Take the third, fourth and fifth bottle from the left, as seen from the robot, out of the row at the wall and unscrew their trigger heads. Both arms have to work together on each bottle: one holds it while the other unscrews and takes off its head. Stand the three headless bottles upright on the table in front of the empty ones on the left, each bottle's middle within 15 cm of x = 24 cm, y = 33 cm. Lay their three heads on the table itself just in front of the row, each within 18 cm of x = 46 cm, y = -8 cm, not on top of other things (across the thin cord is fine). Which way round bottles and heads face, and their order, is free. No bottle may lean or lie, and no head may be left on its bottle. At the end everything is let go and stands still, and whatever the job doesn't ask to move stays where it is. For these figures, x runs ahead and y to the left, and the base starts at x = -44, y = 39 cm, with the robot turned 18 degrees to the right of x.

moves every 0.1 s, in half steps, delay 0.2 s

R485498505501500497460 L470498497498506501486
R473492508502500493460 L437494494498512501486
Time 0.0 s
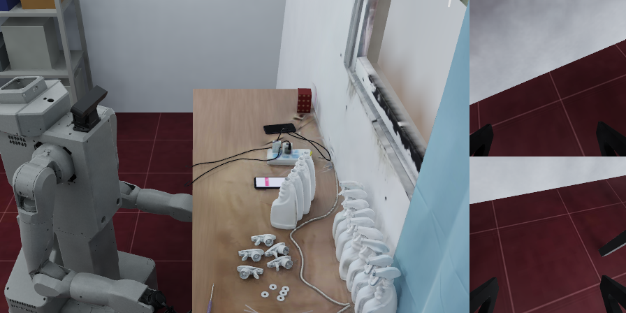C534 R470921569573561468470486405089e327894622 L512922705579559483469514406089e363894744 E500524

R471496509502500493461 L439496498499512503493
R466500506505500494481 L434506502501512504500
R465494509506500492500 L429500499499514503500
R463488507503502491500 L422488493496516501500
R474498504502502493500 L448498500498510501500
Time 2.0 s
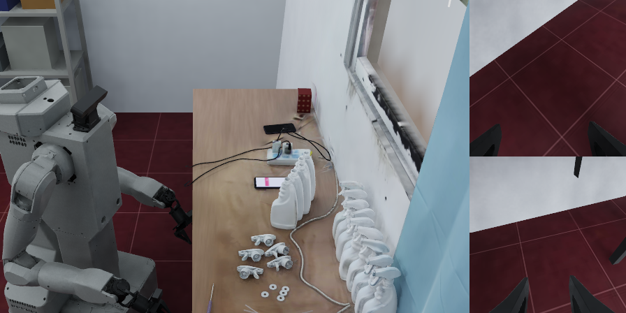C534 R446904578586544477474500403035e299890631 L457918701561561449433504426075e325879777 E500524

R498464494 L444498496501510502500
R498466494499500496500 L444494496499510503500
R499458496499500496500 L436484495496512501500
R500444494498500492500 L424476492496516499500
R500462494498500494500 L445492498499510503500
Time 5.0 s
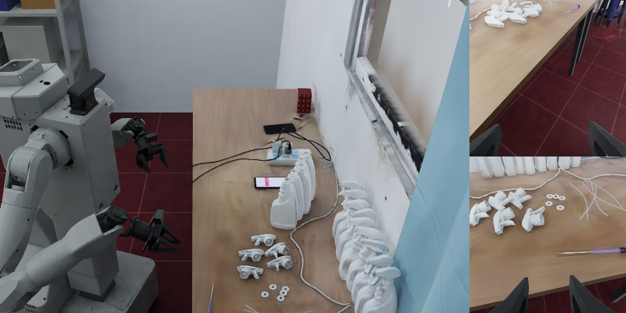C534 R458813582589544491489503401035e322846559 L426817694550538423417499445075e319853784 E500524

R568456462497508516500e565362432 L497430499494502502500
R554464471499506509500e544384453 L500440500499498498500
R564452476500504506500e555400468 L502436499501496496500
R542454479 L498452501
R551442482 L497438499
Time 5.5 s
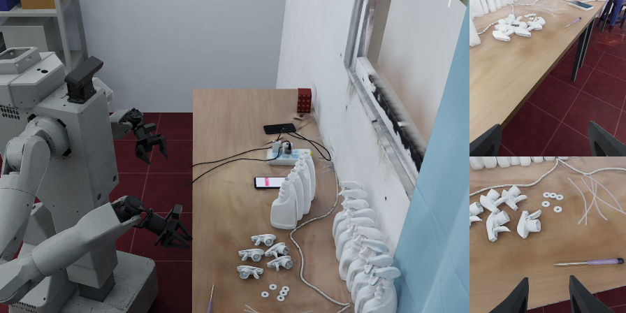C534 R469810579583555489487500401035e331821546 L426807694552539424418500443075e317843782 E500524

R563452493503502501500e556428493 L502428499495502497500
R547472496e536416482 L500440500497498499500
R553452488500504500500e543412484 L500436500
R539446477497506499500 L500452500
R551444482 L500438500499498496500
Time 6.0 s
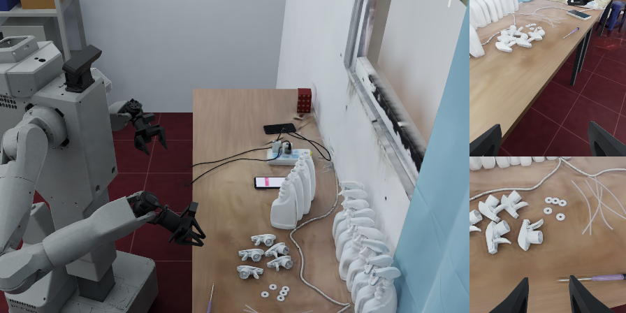C534 R479806578581558489487500401035e340807544 L426796694552537423418499443075e317833781 E500524

R561454495503502501500e554438506 L504426501496500495500e503450491
R546470498e537428499 L500440500499498498500
R552450492503502501500 L500436500499496498500
R539448484 L498450501
R552450486500504500500 L510468497503496501500
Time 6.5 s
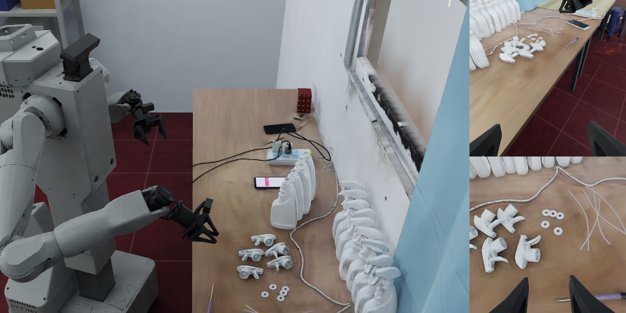C534 R489800577579560489486500401035e350795544 L427784694554535423418499443075e318824780 E500524

R561456500501500502500e566460503 L524486495508496504500
R574464502504500505500e579458505 L534486494507496502500e618486602
R557456495e558456497 L522488495
R564442484499504498500e563458501 L525496494509500503500e632442647
R569444485500504500500 L535498491513498507500e672428654
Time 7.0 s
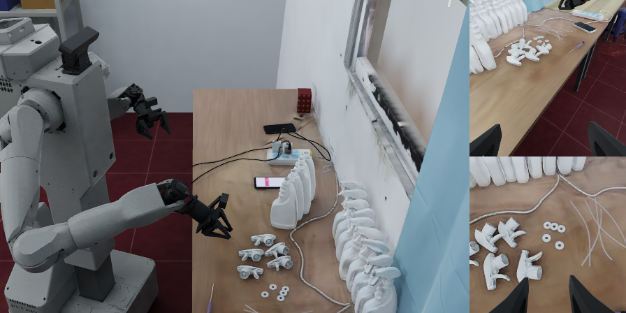C534 R501794576577563489486500401035e361787546 L431779693556537426420499440075e329820785 E500524

R575452491501504502500 L549496489515496508500e705420646
R552464505e552460505 L543496491514498506500e687420628
R552468505503500501500e551448501 L556498491518496509500e705416614
R560454490503502503500 L566498490520494511500e721408599
R572440475 L574496489523492512500e728400586
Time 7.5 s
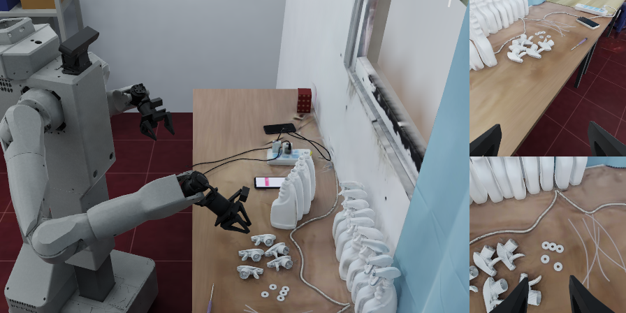C534 R514790577575566490486500401035e375779547 L436780691555542428421497439075e350812804 E500524

R555448495501502497500e549448508 L567494494521492508500e698402570
R543466510502498499500e540446502 L566494496521492508500e675410552
R539468498501500502500 L560494498519494507500e650418539
R538460482 L554492500516494505500e625424530
R532466494e528454502 L546490500513494502500e602428525
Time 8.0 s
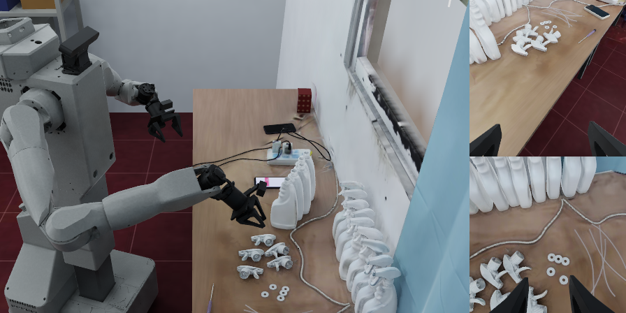C534 R526783574573568489485500401035e385769549 L444781689553551433423497437075e376802814 E500524

R526474504500502500500e523450499 L535488499508496500500e579432524
R523470501 L525488501506498498500e557438522
R524462490 L517490501
R522472495e515460500 L510494499504498501500
R518482498e514456498 L510494497e536448514
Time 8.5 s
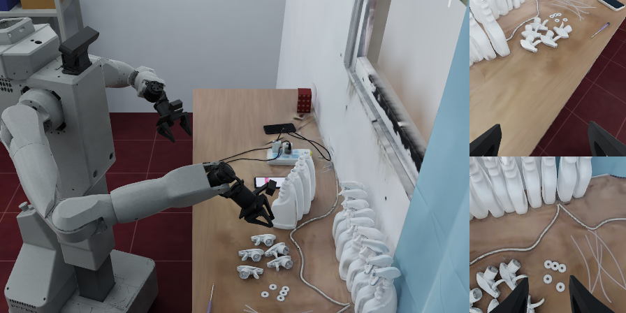C534 R531779573572569487483499401035e390762550 L452779689554556438424500435075e394788819 E500524

R518478498502500499500 L509490495e541430523
R515466493 L511490503e534420529
R509476495 L508492504
R505486503e504480499 L498496501
R503490503e504482499 L495498497
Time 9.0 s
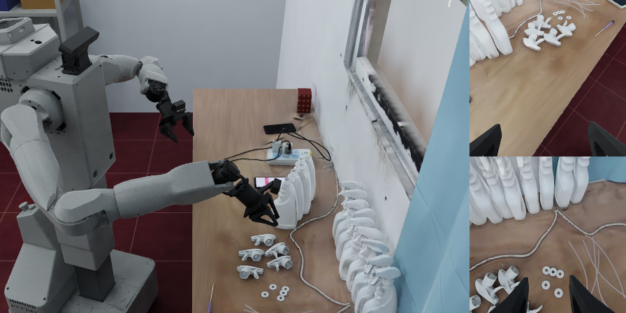C534 R534777572572568487483499401035e392757549 L454780689554558439425501434075e399779822 E500524

R504488501 L495496497
R506480498 L497496497
R503490501 L497498499
L498496501
L500496500
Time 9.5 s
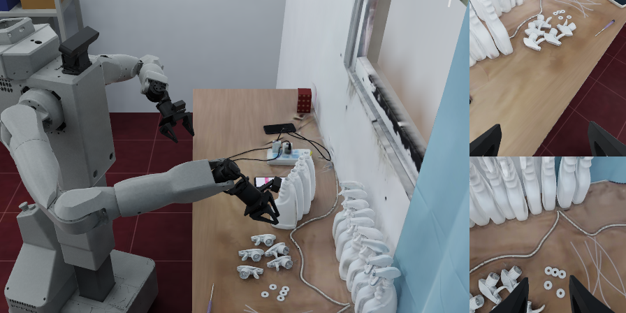C534 R534777573572569488484500401035e393756549 L454780688554558439425500434075e399779823 E500524

hold
L500496500
hold
R500496500
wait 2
L500496500 B504497505
B508493510
B511490513
B514488515
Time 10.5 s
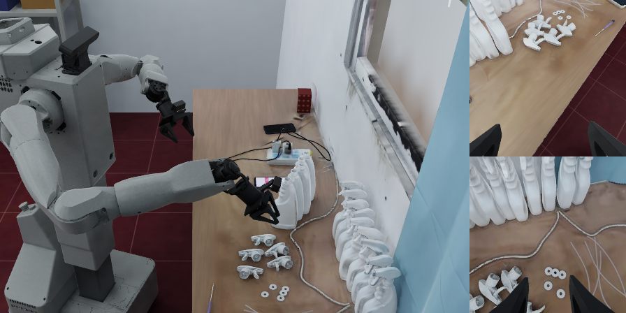C534 R535777573572569488484500401035e394756549 L454780689554558439425500434075e399779822 E500524

B515487515
B515487515
B515486515
B515486515
B516486515
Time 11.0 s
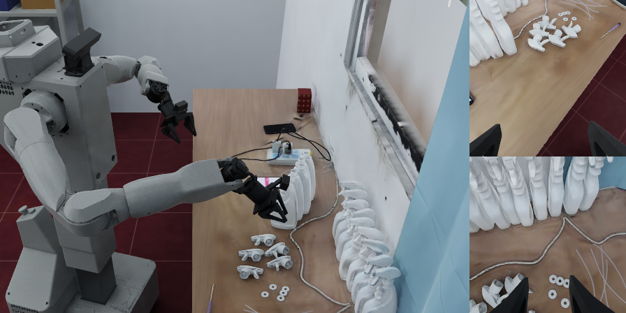C534 R542777576572569491488500401035e401756546 L457780688556558441428500431075e397779820 E500524

B516486515
B516486515
B516486515
B515486515
B515487515
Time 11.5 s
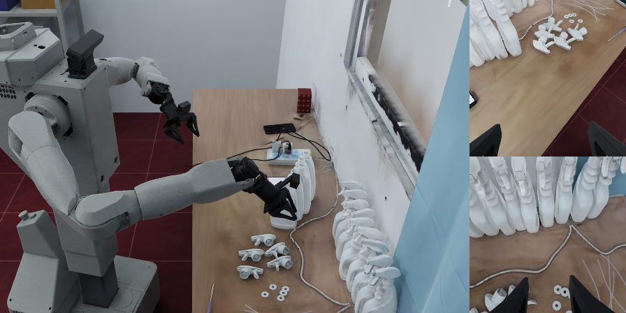C534 R550777578572569494491500400035e410756543 L460780687559558443431500428075e395779816 E500524

B515487514
B515487514
B515486514
B516486515
B516486515
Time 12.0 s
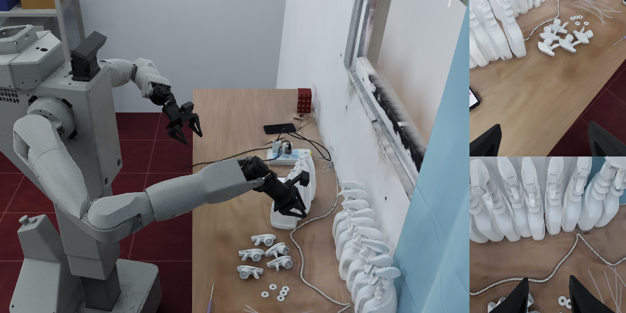C534 R557777581573569497495500400035e419756541 L463780686561558446434500425075e393779813 E500524

B516486515
B515486515
B515486515
B515486515
B515486515
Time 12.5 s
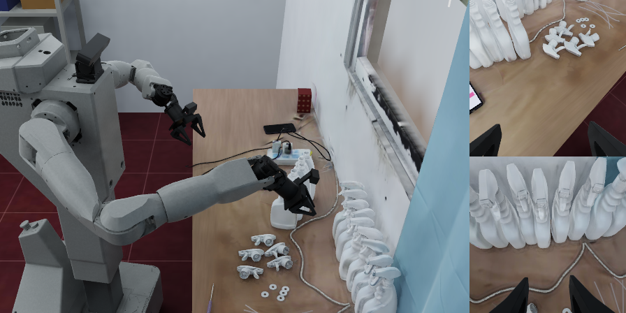C534 R564777584573569499499500400035e428756538 L466780686563558448437500423075e391779810 E500524

B515486515
B515486515
B515487515
B516487514
B516486514
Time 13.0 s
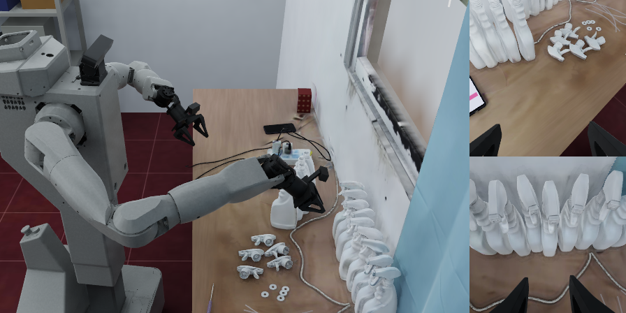C534 R571777587573569502503500400035e437756536 L469780685565558451440500420075e389779806 E500524

B516486515
B515486515
B515486515
B515486515
B515486515
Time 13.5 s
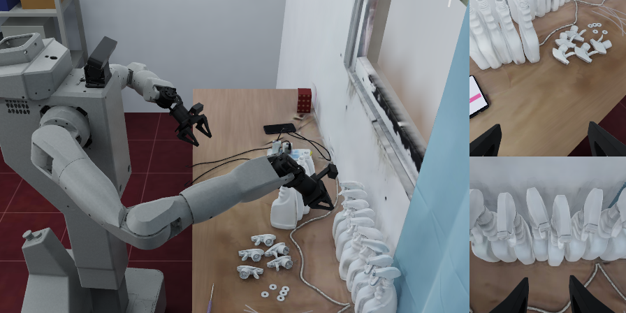C534 R578777591572569505507500400035e446756535 L472780685567558453443500418075e388779802 E500524

B515486515
B515486515
B515486515
B515486515
B512489510
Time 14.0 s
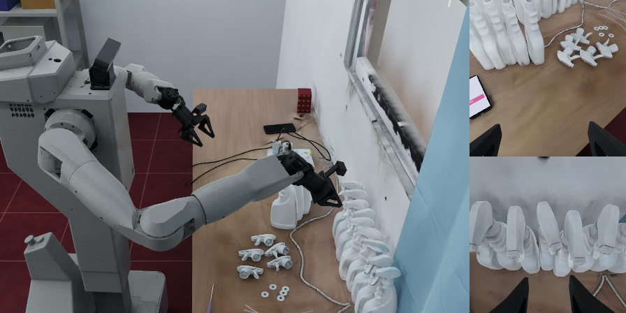C534 R585777595572569508511500401035e454756534 L475780684569558456446500416075e387779799 E500524

B508493506
B504496502
hold
hold
hold
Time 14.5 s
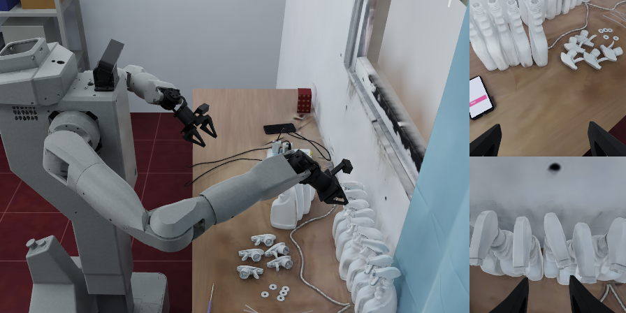C534 R588777597572569509513500401035e460756534 L477780684569558457448500415075e387781795 E500524

R518502514500498502500 L514506478500498496500
R534506528498494504500 L528514454498496492500
R546508542498492504500 L540512434492498488500e562576444
R548506552498492506500e542466560 L550508430490496484500e568568442
R534500536498494504500e530462540 L538502450494496486500e554532464
R530496528 L538502450494496486500e550540456
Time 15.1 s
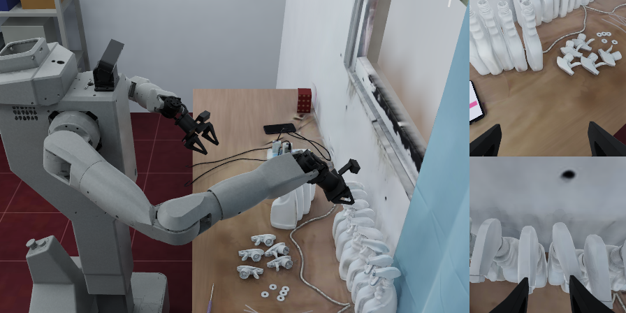C534 R596782603569571512517500401035e465754541 L481785675572554457449500414075e393791788 E500524

R534502524502496500500 L540506444494496486500
R528512512 L530504456494496490500
R518526508e512484520 L528508454494498492500
R514536508e510486516 L534512450496496490500e534536452
R514520504 L530508458496496492500e530526460
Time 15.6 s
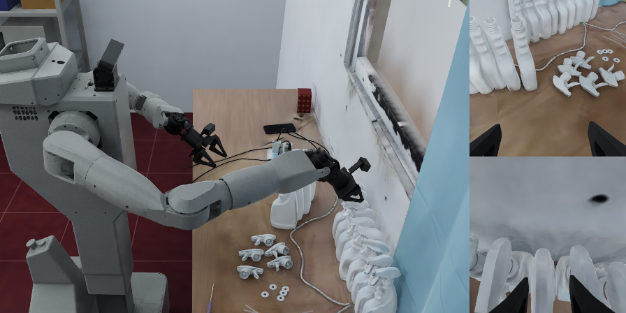C534 R602785608568572514520500402035e470750549 L488788663578545458452502413075e402803777 E500524

R514504502 L530506452494498492500
R512510504 L536506448494496486500
R508510502 L528512458496498492500
R504510502e504484504 L524512452494500494500
R502506502e504482502 L532510448494498488500e508544436
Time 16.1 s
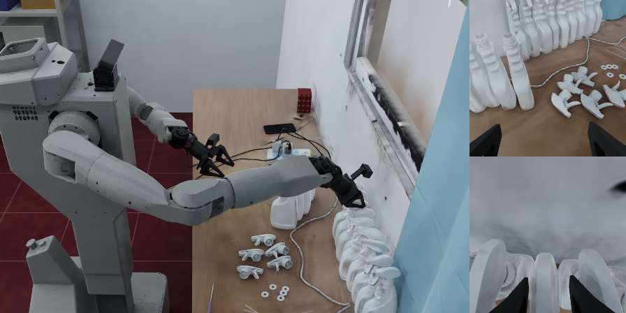C534 R605790608568572514520500402035e471749552 L496794652583538459455503411075e407811766 E500524

R502498500 L532510460496496490500e500542440
R506486502500500498465 L524516448494498494500
R504488502500500498465 L524520440494498492500
R502492502500500500474 L526516458496496494500e500530444
R502472502500500500474 L530510456496498492500e496534436
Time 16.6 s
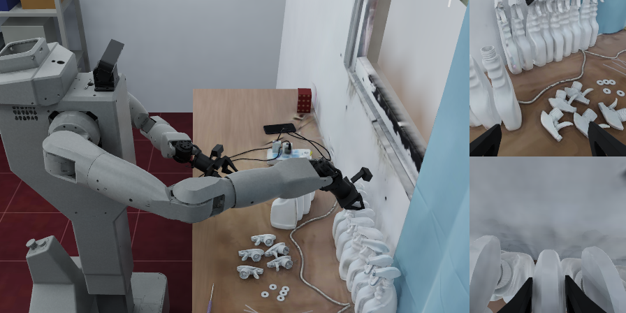C534 R605793608567573513520500402027e472748552 L503798641587529460457504410075e410819753 E500524

R502452502500500500474 L532510446494496488500
R502450502 L522522454496498494500
R494436500 L520520452496498496500
R482430500 L530510450494496490500e496524436
R484442498e492460476 L532512462496496492500e492524440
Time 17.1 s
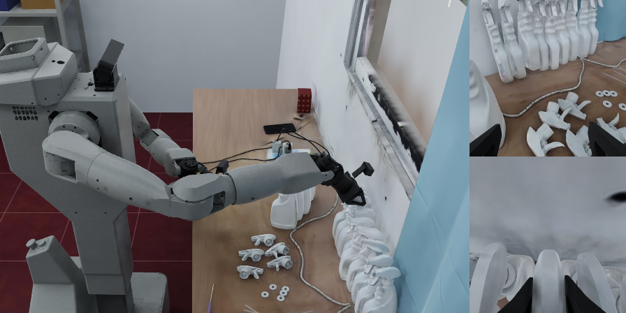C534 R605785609567573513520499402027e472745551 L508802629589522460459504409075e410826740 E500524

R466458490e482468454 L520512454494500494500
R442472488 L518516454496498492500
R426484490 L528522456498496492500
R426498480 L528518454498498492500e500512442
R426500480 L528506452496498490500e498512438
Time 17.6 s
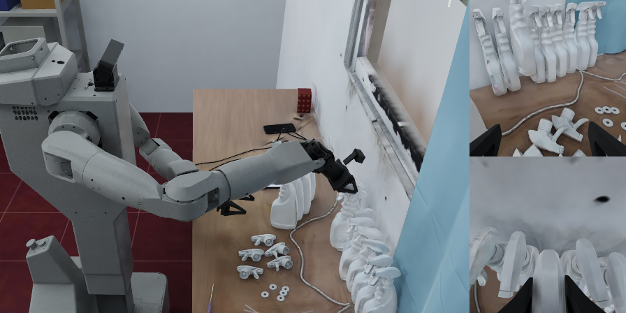C534 R594776609567573513520499402027e467740541 L516807620592514464463504407075e411830728 E500524

R426496484502500498490 L526510450494498492500
R454494490 L514510470
R454494484502504496490 L516512470498498496500
R444494476500508494490e462492450 L522512464496496492500
R424496482502504492490e452492442 L530516454496496492500e504504442
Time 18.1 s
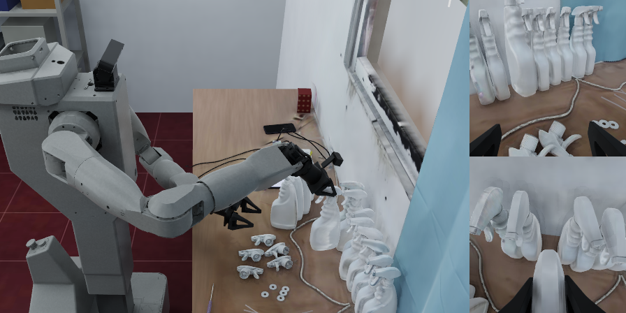C534 R580777604569571511518499402027e458741528 L520809610593506464464504407075e412832716 E500524

R454498480 L516504466e498504456
R458492474500506494490 L514504464498500496500
R448490470500510492490 L522504462496498492500
R432494482502506492490 L528518462498496492500
R454496480502504494490 L518508470498498494500
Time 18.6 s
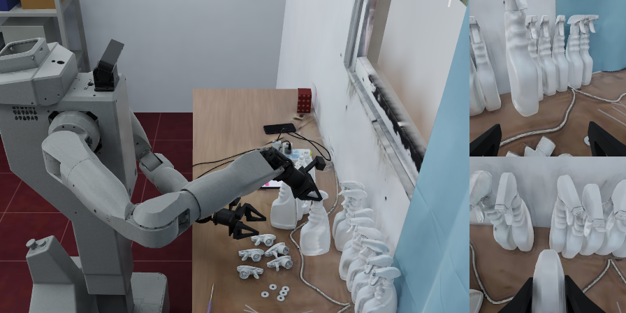C534 R565776600574567509513499401027e450742518 L526812601594499467467503406075e413832707 E500524

R464500480502504496490 L506496482e496500476
R466496482500506496490 L500490494e490500486
R464496488500504496490
R472494490502502496490
R478494488502502496490
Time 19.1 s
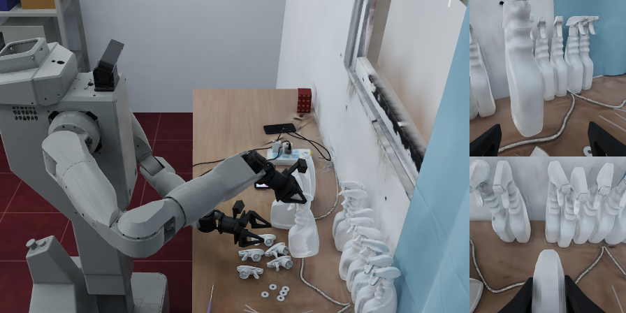C534 R555777597576564507509499400027e442743511 L529813597594496467468503405075e414832702 E500524

R484494488
R486496492500502496490
R486494494
R484496494
R484496494500502498490
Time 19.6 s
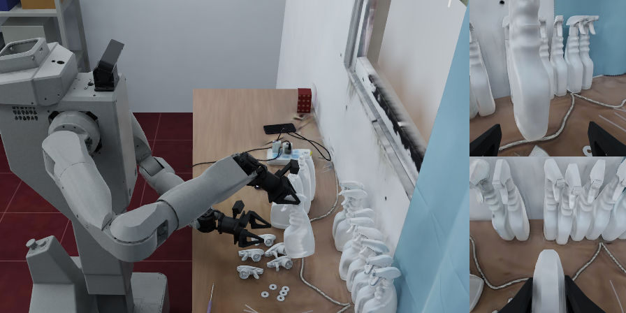C534 R551776595578562506508500400027e439743508 L528813597594496467468503405075e414832702 E500524

R492494494
R496496498
R500494498
R500494500
R500494500
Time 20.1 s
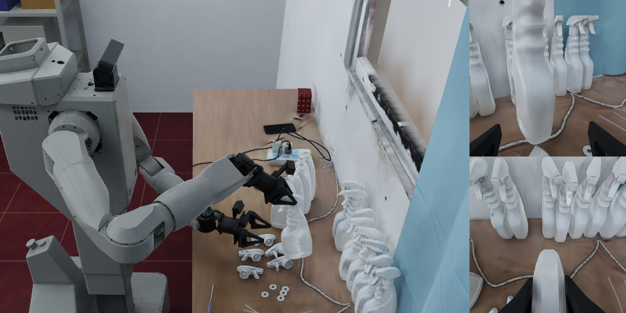C534 R549776594579561505507500400027e437743507 L528813597594496467468503405075e415832699 E500524

R500494500
R500494500
R500496500
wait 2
R500496500
R500496500
R500496500
L528502496500488500500
L556506492500476500500
L572506484500476502500
L570488478498482498500
L576478486498488496500e534474434
L578482486e538470446
L550490488
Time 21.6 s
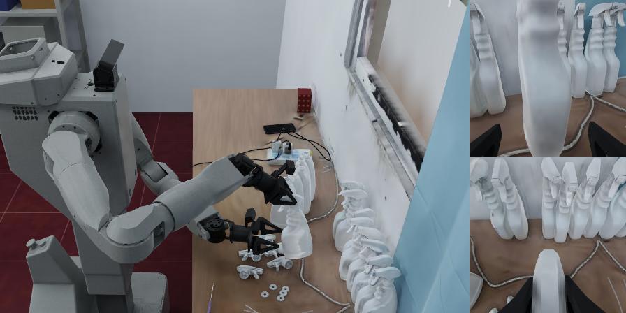C534 R549776594579561505507500400027e437743507 L543816596599496483484504401075e419829689 E500524

L528488490
Re502486500 L520490496
Re502486500 L514496498500500502460
R500494498 L506498500500500502460
R502492500 L502494498498500500460
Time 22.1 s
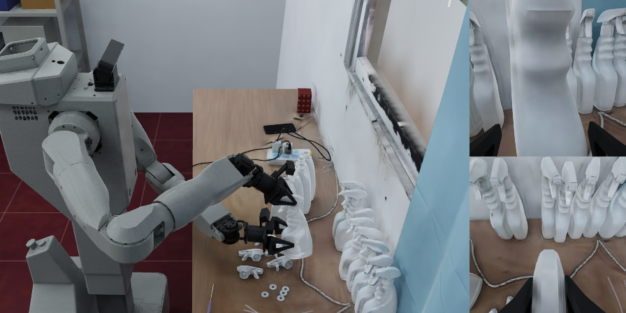C534 R548778594578562505506499400027e437743507 L552816594599496484484505401061e424826682 E500524

L502494500498500500460
L502494498498500500464
L502494498500500500464
L500494500500500500464
R500498502498484500490 L500496500500508500490
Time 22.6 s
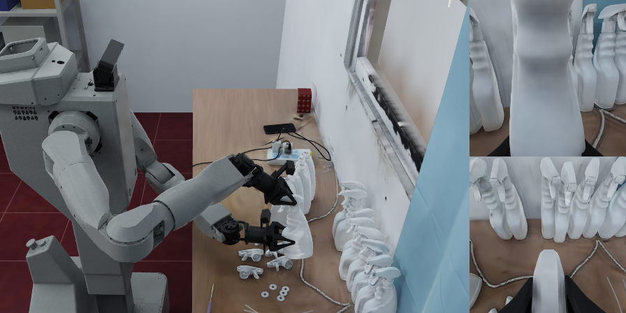C534 R549776594579561505506500400027e436742507 L552816594599496484484504401036e424826683 E500524

R500498502494468500490 L500498502502514500490
R498498498494460500490 L500496500504518500490
R498498496494462500490 L500496502504518500490
R500498494494462500490e476506486 L502496502504518500490e522490546
R500496496494462500490e482506490 L502496504504516500490e524488546
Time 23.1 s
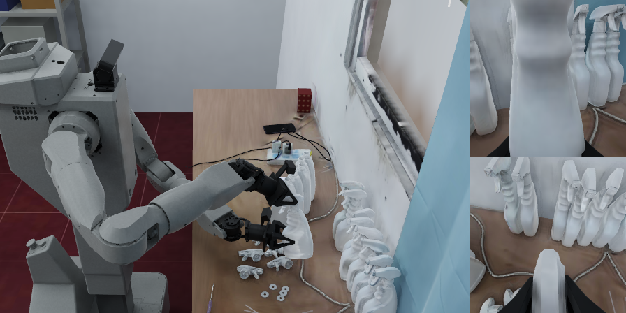C534 R549776594576561523532496405027e433741504 L552816594596497473474504404036e426826688 E500524

R500500496496464500490 L506494506504516498490
R498502496494464502490 L502496506504516498490
R500498494494464502490 L502498504504516500490
R502492496494462500490 L502494504504516500490
R502490496494462500490 L504492506504516500490
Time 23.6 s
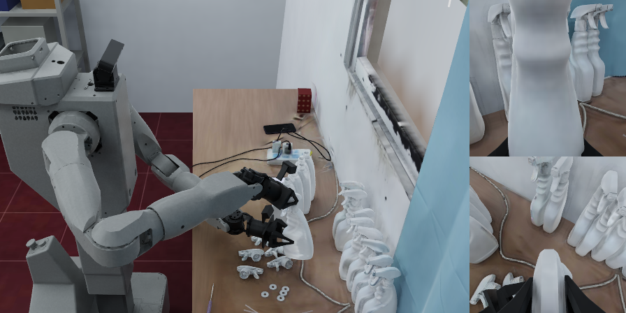C534 R548777595563564545564491423027e430741502 L552816594591498459459506409036e429825696 E500524

R500490498494462500490e508500506 L504492506504516500490
R502488498494462500490e512504508 L506494508504514498490
R502496500494464500490 L506492510504514498490
R502504498492464500490 L504492506502516500490
R502496500494462500490 L504492506502516500490
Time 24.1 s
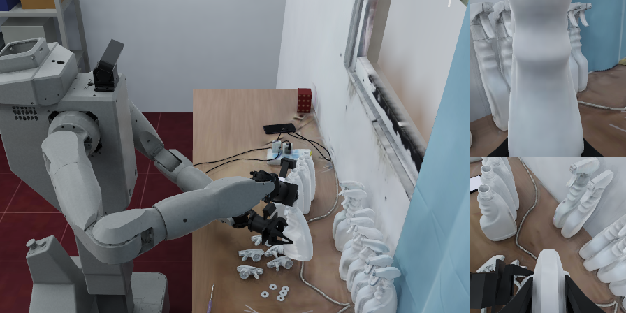C534 R547774595543566561587488451027e432739503 L552816594584500446446509416036e432823703 E500524

R502488500494462500490 L506490508502514498490
R504488502494462498490e532504524 L508490510502514498490
R504482502496478498490e520510516 L508492508502508498490
R502484504 L506492506
R496496502 L504494504
